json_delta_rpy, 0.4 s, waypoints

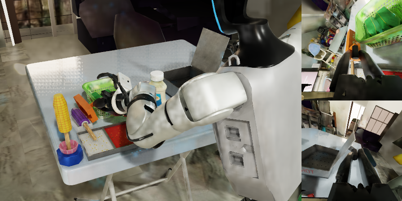R 257 -418 158, 94 -35 -6, -32 -90 29, 17. L 429 39 69, 90 7 -43, -26 -72 -64, 14. Camera -261 594 571, 58 -66 -48, -75 -66 0

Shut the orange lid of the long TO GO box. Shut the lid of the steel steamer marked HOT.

{"right": {"position": {"x": 23.7, "y": 64.6, "z": 14.6}, "rotation": {"roll": 6.1, "pitch": -0.7, "yaw": -0.4}, "grip": 0.14}, "left": {"position": {"x": 9.8, "y": 28.6, "z": 6.7}, "rotation": {"roll": -2.0, "pitch": 5.3, "yaw": 3.6}, "grip": 0.14}}
